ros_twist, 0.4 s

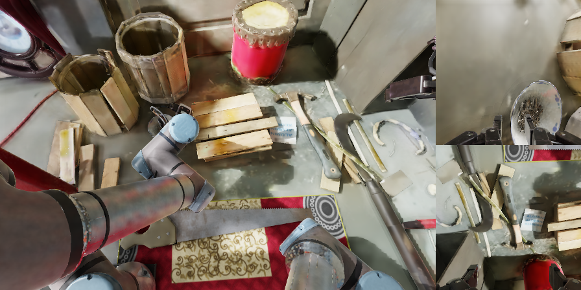R 371 -349 425, 49 1 -87, 0 100 1, 88. L 509 222 40, 42 35 -84, 64 54 55, 31. Camera 93 21 779, 44 2 -90, -1 -100 -2

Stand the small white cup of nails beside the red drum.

right_twist: {linear: {x: 0.000, y: 0.000, z: 0.000}, angular: {x: 0.00, y: 0.00, z: 0.00}}
right_gripper: {position: 0.088}
left_twist: {linear: {x: 0.005, y: 0.005, z: -0.008}, angular: {x: 0.00, y: 0.01, z: 0.00}}
left_gripper: {position: 0.000}
